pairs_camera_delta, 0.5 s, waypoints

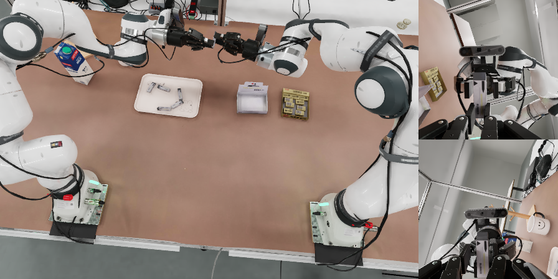R 33 -401 1030, -93 -35 9, 4 15 99, 35. L 6 -380 1030, 97 24 -9, -5 -16 -99, 16. Camera 1085, 2 -41 -91

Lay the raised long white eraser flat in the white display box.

R: position x=-1 y=-1 z=+3 rotation rx=+0.0 ry=+0.1 rz=+0.0 grip=-3 | L: position x=+0 y=+1 z=+1 rotation rx=+0.0 ry=-0.1 rz=+0.1 grip=-16
